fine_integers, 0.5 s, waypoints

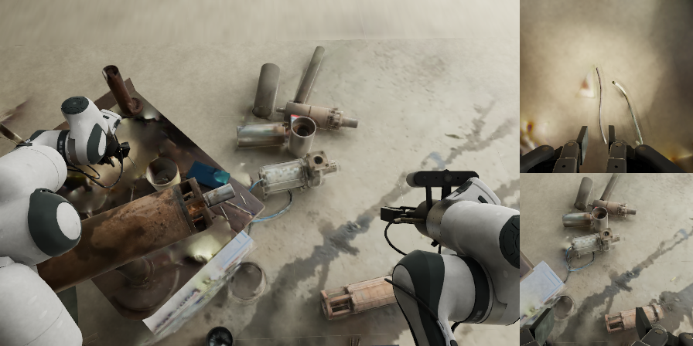R 348 -364 390, 47 1 -88, -2 -100 -2, 89. L 682 454 42, 6 4 -100, 35 -94 -2, 26. Camera 71 -13 1158, 44 -3 -90, -3 -100 1
34768,-36382,39043,-30302,362,-7498,8870,68156,45432,4235,-30612,-5454,-957,2626

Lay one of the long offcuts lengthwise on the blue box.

34770,-36381,39045,-30302,362,-7500,8867,69445,45890,1725,-30757,-5267,-1226,2576
